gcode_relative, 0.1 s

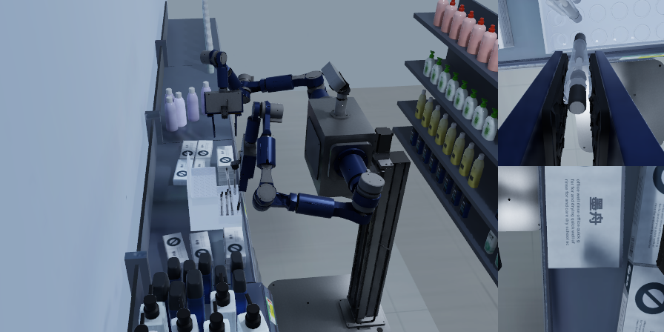R 410 -211 178, 0 26 -97, 100 0 0, 80. L 368 138 161, 15 3 -99, -9 -100 -5, 9. Camera 490 1562 1227, -8 -82 -56, -99 10 0

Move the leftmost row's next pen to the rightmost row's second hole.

T1 G91 G1 X0.0 Y0.0 Z0.0 A0.0 B0.0 C0.0 S79.2
T2 G91 G1 X-0.9 Y0.5 Z-2.1 A0.0 B-0.2 C-0.1 S3.1
